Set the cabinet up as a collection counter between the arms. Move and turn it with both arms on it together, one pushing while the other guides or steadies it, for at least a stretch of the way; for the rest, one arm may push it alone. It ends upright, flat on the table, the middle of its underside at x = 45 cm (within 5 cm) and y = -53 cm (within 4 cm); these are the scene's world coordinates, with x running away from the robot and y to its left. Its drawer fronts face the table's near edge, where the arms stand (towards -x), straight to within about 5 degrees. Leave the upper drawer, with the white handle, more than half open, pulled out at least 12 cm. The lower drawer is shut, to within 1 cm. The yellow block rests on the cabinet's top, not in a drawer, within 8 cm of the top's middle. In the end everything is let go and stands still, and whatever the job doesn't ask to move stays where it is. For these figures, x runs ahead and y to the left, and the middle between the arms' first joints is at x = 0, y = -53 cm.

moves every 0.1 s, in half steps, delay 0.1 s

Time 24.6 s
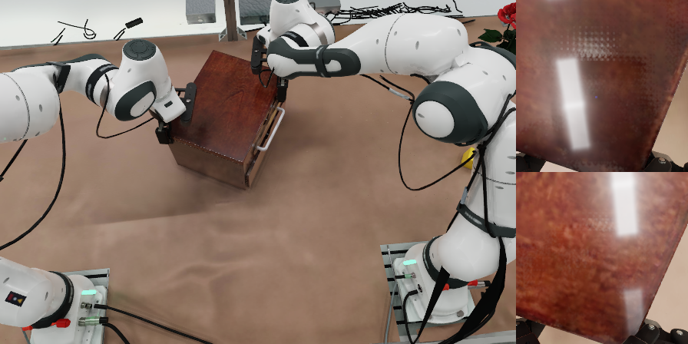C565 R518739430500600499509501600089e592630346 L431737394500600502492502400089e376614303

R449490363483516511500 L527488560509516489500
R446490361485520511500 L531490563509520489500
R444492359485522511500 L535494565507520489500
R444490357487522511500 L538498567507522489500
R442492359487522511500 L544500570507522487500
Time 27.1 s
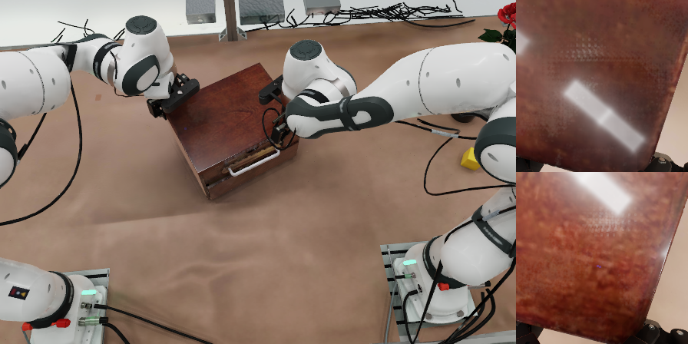C565 R523739387498600499574502567089e602613321 L433739414502600501428502431089e377622318

R417494409497518514500 L638488548504524482500e528550555
R424492429497514514500e493498485 L639490544502522482500
R420496427497518514500 L639488544502518482500e529552555
R423494433495510514500 L639490540502518482500e530552553
R422490429497514514500e493498485 L643490540502518480500
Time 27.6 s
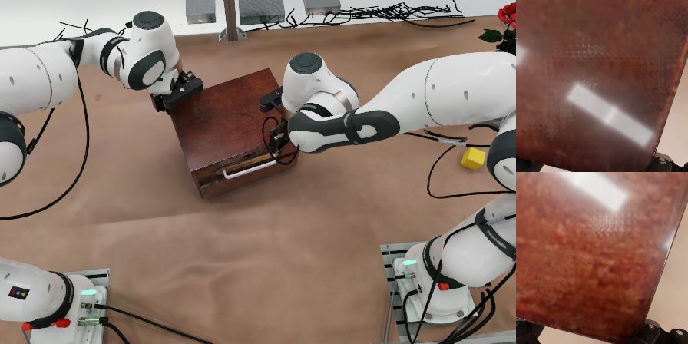C565 R523739381498600500581502559089e603611316 L436739418501600501420501440089e379625322

R418490423497520514500 L646484534500520480500e530552549
R422484427495514512500 L644484532500518480500
R416476421497518514500e496496478 L642482528500516482500
R410476420497518514500 L635480519500514482500
R403476417497520516500e494498479 L629484513500514482500
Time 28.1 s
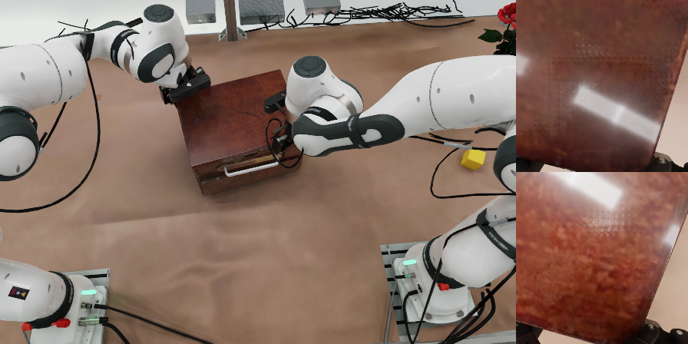C565 R526740379499600500585500553089e605610314 L443739423502600501414502449089e380629327

R398472419497518516500 L618488504499510484500
R406478430497510516500 L616492500499508484500
R410482446499508516500 L615494498497506484500
R413484457499508516500 L615494496497508484500
R415488461499506516500 L613492495497506484500
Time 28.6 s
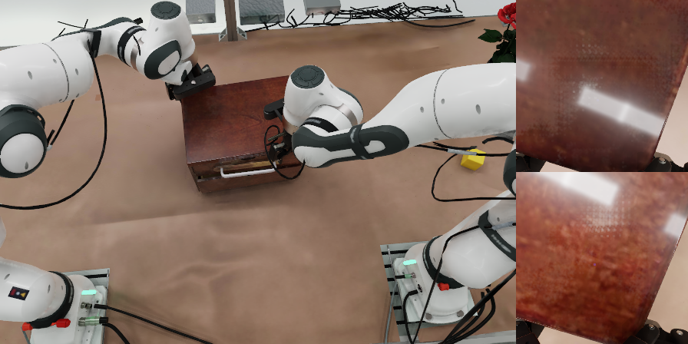C565 R524739371500600500590500544089e606609311 L447739426503600501410503456089e382632329

R415484463499504516500 L613490495497506484500
R417486463499504516500 L613488495497506484500
R417486465499502516500 L611488493497504484500
R418484469499500516500 L609492493497502484500
R418482471499498516500 L605492491498500482500
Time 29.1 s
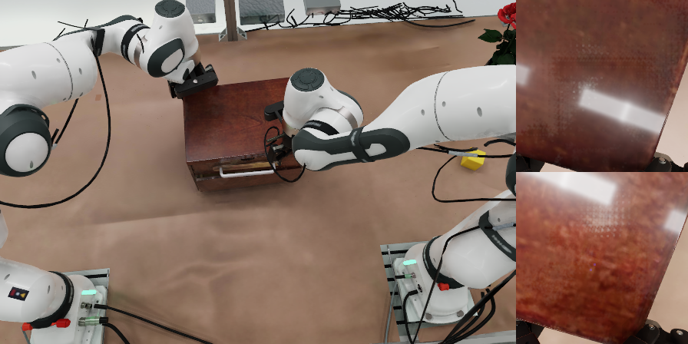C565 R523739370499600500592501540089e606609310 L448739427502600500409502460089e383634331

R418478473499498516500 L605492489498498482500
R500500500500500500500 L500500500500500500500
hold
R500498500
R496494502
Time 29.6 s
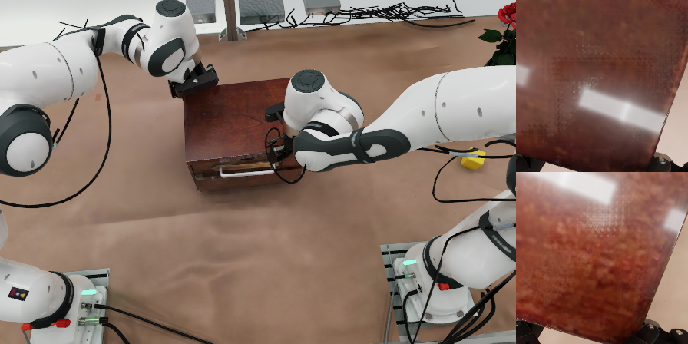C565 R524740369500600500592500540088e606609310 L449739427502600500408502460088e383634331

R490490505
R487488507
R487486507
R487486509
R487486507
R487486509
R487486509
R487486509
R487486509
R487486509
R487486509
R487488507
R490490505
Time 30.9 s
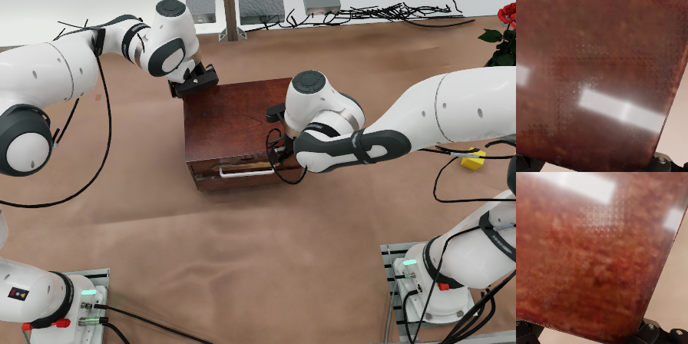C565 R525740369500600500592500539088e606609310 L449739427502600500408502460088e383634331

R492494503
R494498501
R496500502
R496500502
R496500502
R496500500
R494500499
R496500500
R496500500
R496500500
R496500500
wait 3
R500504498
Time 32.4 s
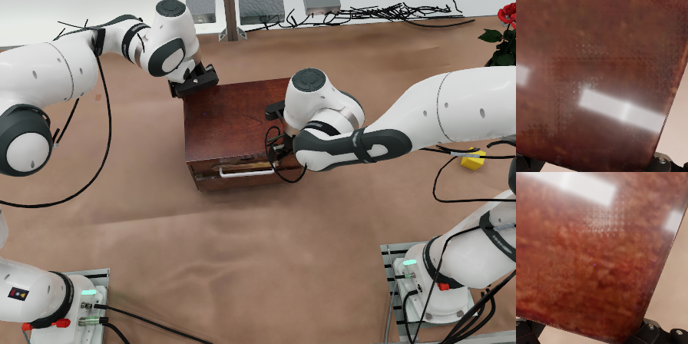C565 R523739370499600501592501540088e607609310 L449739427502600500408502460088e383634331

R500504498
R500504498
R506500495498498498500 L496494502500498500500
R513494491498496498500 L492488503500494500500
R534484483498492498500 L481468506500488502500
R554474476498486498500 L473446508498484502500
R580470477500490498500 L472422504500480504500
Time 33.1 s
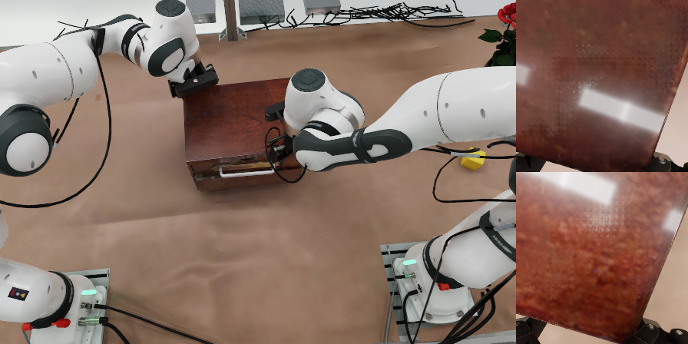C565 R525739369500600500591500541088e607609309 L448738427502600501409502459088e383634330

R601472474 L472408496500480504500
R603476475 L477410488500480502500
R608486481502506502500 L486422475502480502494
R609494489502512502500 L495436461504478500494
R613500495502516504500 L504446450506478501494
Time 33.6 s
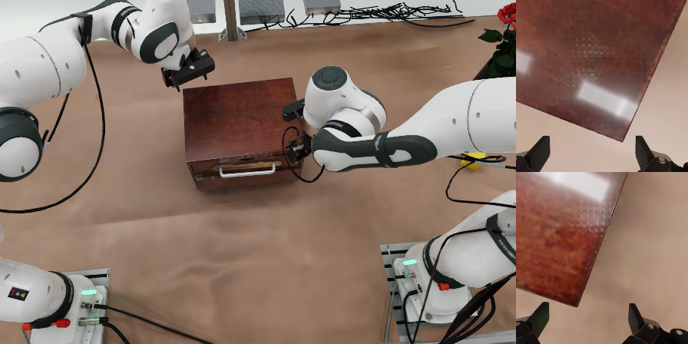C565 R539735368503600501590497543088e615607301 L446725428500600504413502451086e382629326

R589502497502512504500 L502462450504482502500
R586504503504512504500 L505470444510478501493
R584506509503514506500 L507476442514476501493
R593508518505516506500 L507478436518472502493
R581508517505512506500 L499482444516476503500
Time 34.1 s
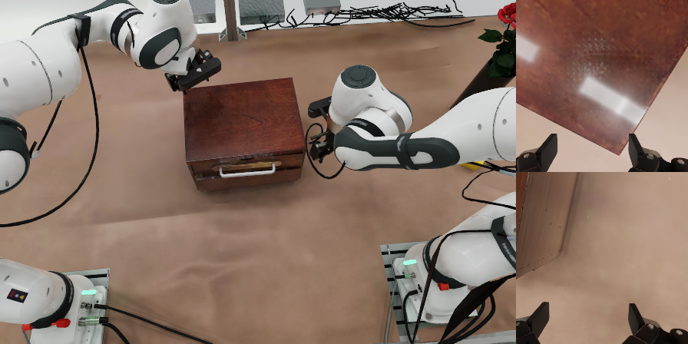C565 R554736370505600501594495535088e620606295 L450719422501600508418505443076e382624320

R585508519508512505500 L497480444518476504494
R584508523508512505500 L495480445520474504494
R594508528510514503500 L497480444522472502494
R582506525510510503500 L494482449520476504500
R584506523510510503500 L496484448520476502495
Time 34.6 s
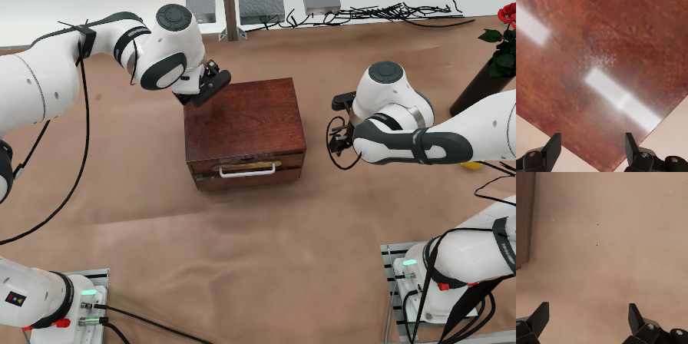C565 R570738375504600502597496523088e624606292 L456717411500598519427513432070e382618309

R586506523510512503500 L496484448522474500495
R594508526510512503500 L501486446522472498495
R581506521508510503500 L496488451520476500500
R583508517508510503500 L496488450520476500500
R585508515510512501500 L498488452522476498500
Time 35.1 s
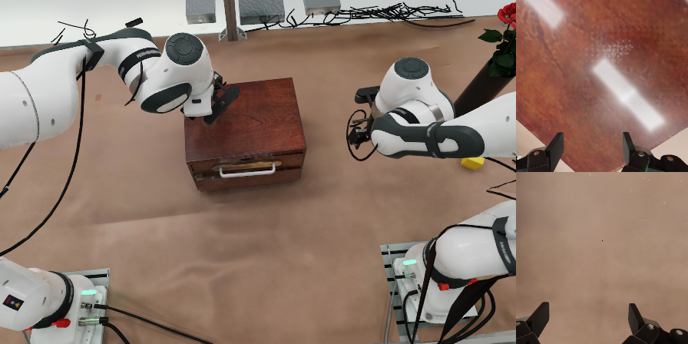C565 R585740381505600504599495513088e625606291 L460716401498596529437521425065e381614301

R593510518510514501500 L502488448524474496500
R581508511510510503500 L500488454520478496500
R582508509510512503500 L502488452520478496495
R584506509510512503500 L502486452521476494495
R593508510510514503500 L506488448523474494495
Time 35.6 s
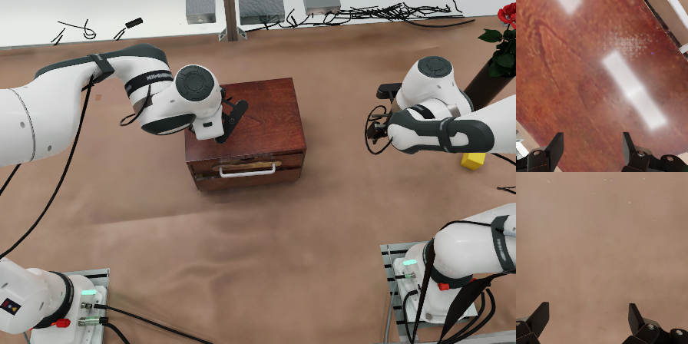C565 R599742386506600506600494503088e626606290 L464716392496592539448532421063e381612295

R580506507510510503500 L504488454521478494500
R582508505510510503500 L504488452521478494500
R582508503510512501500 L504486452523478494500
R590510504510514501500 L504484450525476492500
R576510500508510501500 L500484458523478494500
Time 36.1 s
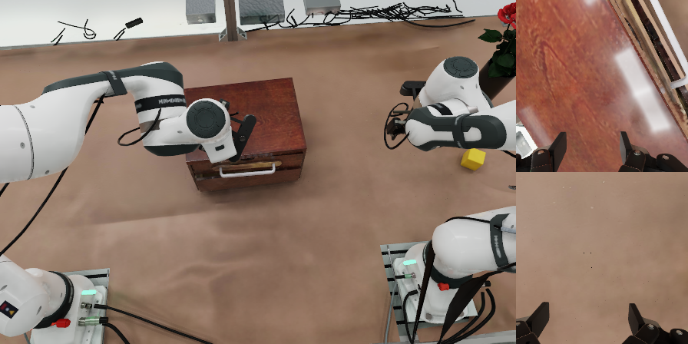C565 R614743389506599508600494493088e626606290 L469716384495588548458542419060e381611291

R578512499508510503500 L500482456523478494494
R581514497510512503500 L500482456525478492494
R589516495510514503500 L504482452527476492494
R575516494508510503500 L499482460523480492500
R577518490508510503500 L502482458523478492500
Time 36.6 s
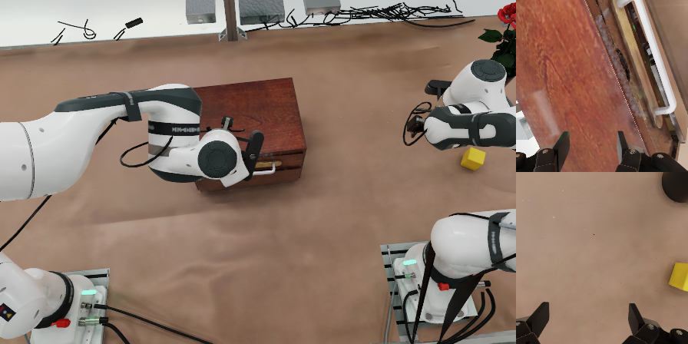C565 R631744390507599511598495481088e627607290 L474716373494581558472554421054e382611287

R579520491508510501500 L503480460525478490500
R589524491508512501500 L506480456527476488500
R573524490506510501500 L505482464525480490500
R575528490506510501500 L511492463525482490495
R577532488506512501500 L515502465527482488495
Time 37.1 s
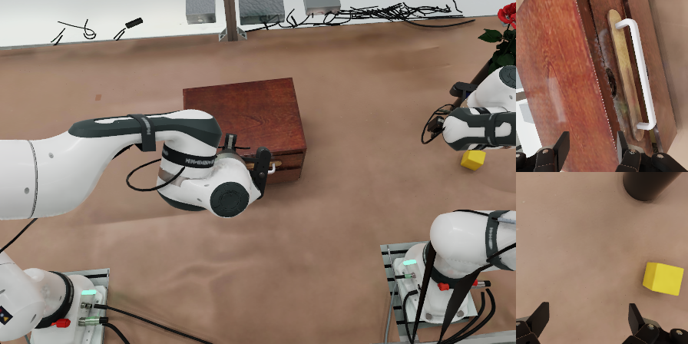C565 R645745389508599514596496472088e628607290 L477716364493575565483564425054e383611285

R583534489506512501500 L521514464529480486495
R586538485506512501500 L531536464531480487500
R584540485504512500500 L541554469531482489500
R575540488504510500500 L544562478529484488500
R555532493504506500500 L539548491521488492500
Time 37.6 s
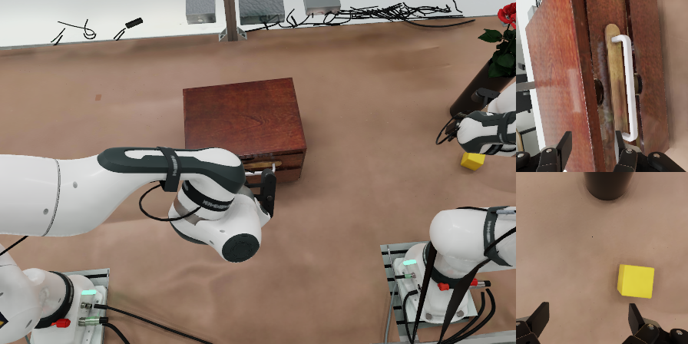C565 R661750387509598516593498462088e630606296 L481720355491563577496577437049e389613286

R544528498504504500500 L538542501517490491500
R536522499504504500500 L536530507515490493500
R534520501 L531522509517490493500
R530518501502504502500 L530518507515492493500
R526518502502504502500 L528514506515494493500
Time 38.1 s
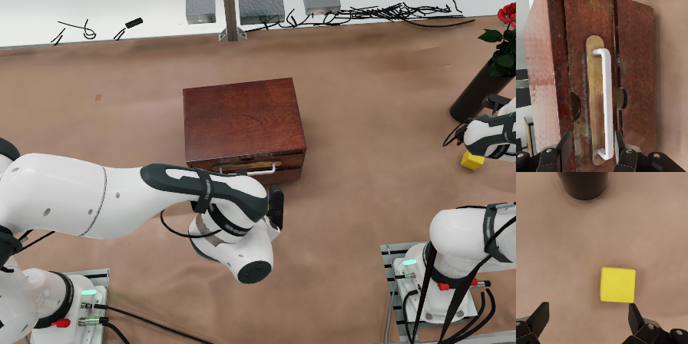C565 R669754385509598517591498459088e632607301 L486730351490557581501582443049e399618291

R522516504 L523512508513494493500
R514514505 L519504512510494495500
R512514505504502500500 L517502511510494495500
R512514505 L517502511512494495500
R514516505 L519504512512494495500
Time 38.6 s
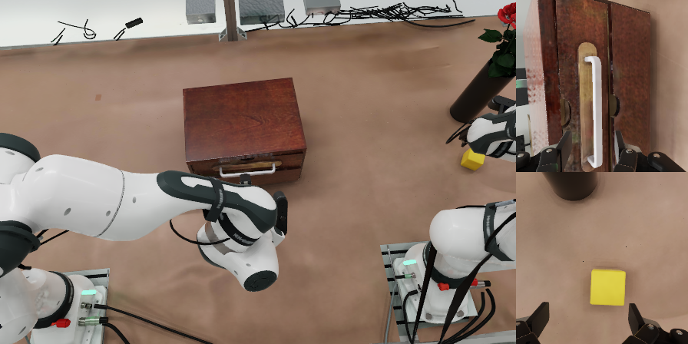C565 R672755385509598517590499457088e633607303 L488733350490555583504584446049e403621293

R512514503502502500500 L517504509512496497500
R508512505 L515502511510496497500
R503510506 L513498515508496497500
R503508506 L511494517506496497500
R501508506 L508490519506496497500
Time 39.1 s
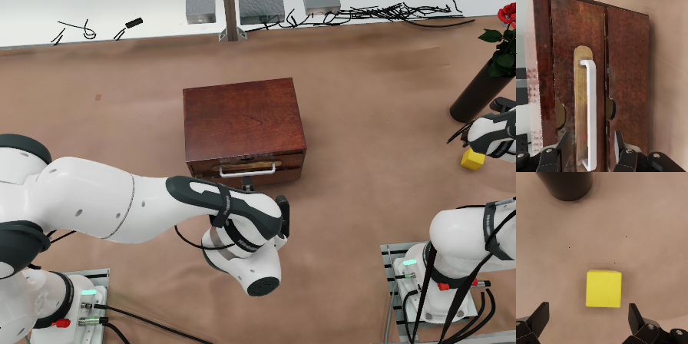C565 R674756384509598517590499456088e633607304 L489735349490553584504585448049e406623294

R501508506 L509488517506496497500
R501508506 L507490515506496497500
R501508506 L507490515506496497500
R501508506 L507492515506496499500
R502508504 L507492515506496499500
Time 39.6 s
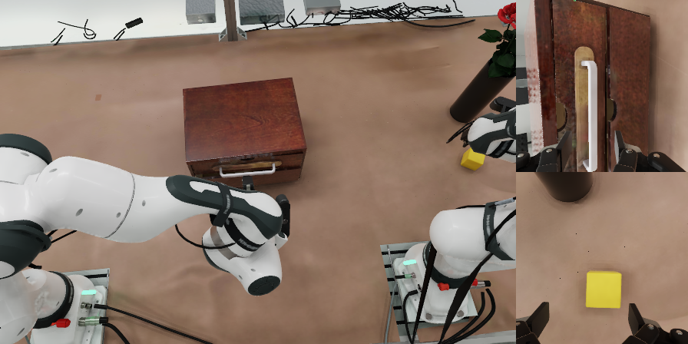C565 R674756385509598517590499456088e633607305 L490735350490553584505585448049e406623294

R502508502 L507492515506496499500
R502504500 L507492515506496499500
L507492515506496499500
L507494513506498497500
L505498508
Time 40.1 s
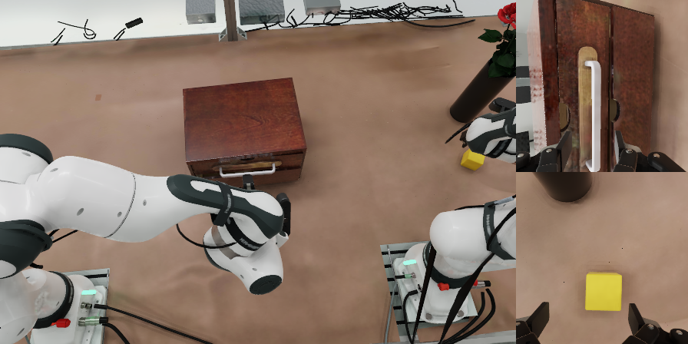C565 R674757385510598517590499456088e634607307 L490734350489552585505586449049e406623294

L502500504
hold
hold
hold
hold
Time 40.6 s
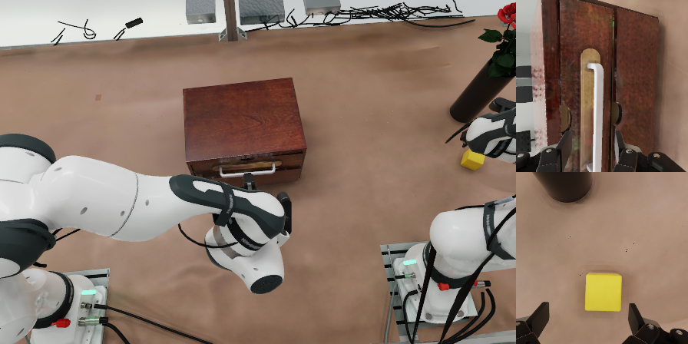C565 R674757385510598517590499456088e634607307 L490734351489550586507586450049e407624295

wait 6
L496510498
L492524497
L482552496500500502495
L474578494500500502495
L474582494498500502495
L474592498
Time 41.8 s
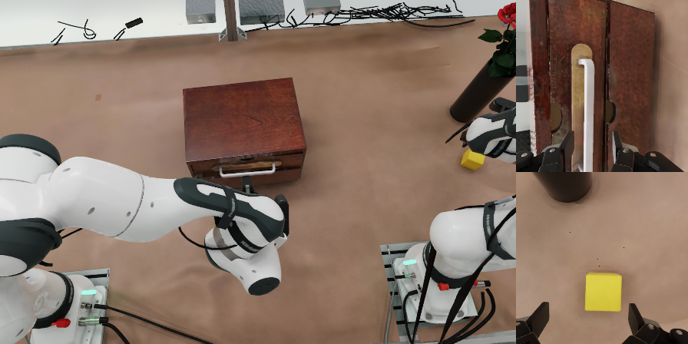C565 R674757385510598518590499456088e634607307 L489740351489549586507587451044e409625296

L478596500
L478600504
L484580501
R498502498 L487582509
R498502498 L491582517
